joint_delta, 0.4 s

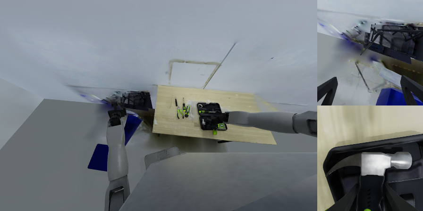R joints -33 -78 94 88 -31 -11 20, 286 -503 38, 8 18 -98, 89 -45 -1, 35. L joints -6 8 1 -97 -1 41 -1, 592 301 187, 77 11 -63, 1 -99 -16, 89. Torso joints -104. Base. Head -15 62. Camera 172 41 911, 45 -12 -88, -26 -97 0

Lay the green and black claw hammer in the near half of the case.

R539501449499504504500515 L500500500500500500500499 B500500500
